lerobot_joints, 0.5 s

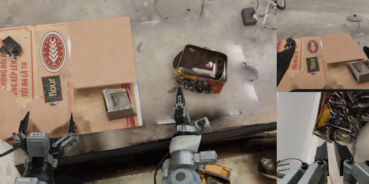R joints -70 84 -1 70 91 41 -16, 506 -134 62, 98 -15 -13, -18 -31 -93, 12. L joints 102 -73 -33 -127 -12 12 1, 418 223 263, 95 -13 -28, -15 -99 -4, 101. Camera 108 53 1078, 38 -5 -92, -14 -99 0
{"right_j1.pos": -70.0, "right_j2.pos": 84.4, "right_j3.pos": -0.8, "right_j4.pos": 69.9, "right_j5.pos": 91.0, "right_j6.pos": 41.3, "right_j7.pos": -15.9, "right_grip.pos": 12, "left_j1.pos": 102.1, "left_j2.pos": -72.9, "left_j3.pos": -33.4, "left_j4.pos": -127.3, "left_j5.pos": -12.3, "left_j6.pos": 12.5, "left_j7.pos": 0.9, "left_grip.pos": 100}

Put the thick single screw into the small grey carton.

{"right_j1.pos": -68.6, "right_j2.pos": 84.3, "right_j3.pos": -0.4, "right_j4.pos": 69.1, "right_j5.pos": 91.3, "right_j6.pos": 40.7, "right_j7.pos": -15.5, "right_grip.pos": 12, "left_j1.pos": 102.1, "left_j2.pos": -72.9, "left_j3.pos": -33.4, "left_j4.pos": -127.3, "left_j5.pos": -12.3, "left_j6.pos": 12.5, "left_j7.pos": 0.9, "left_grip.pos": 100}
